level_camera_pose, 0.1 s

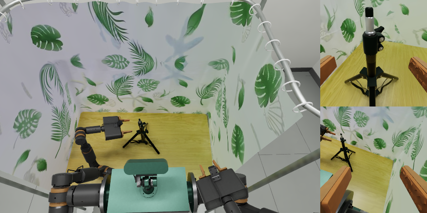R 185 731 225, -18 44 88, 94 -18 29, 48. L -196 1011 560, 92 26 27, 28 2 -96, 72. Camera 1303, 0 82 57, 100 0 0
R546683306482544588594482529048 L451753390592526527528502404072

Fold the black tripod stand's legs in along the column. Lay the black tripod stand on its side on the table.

R539687317477548585597503524046
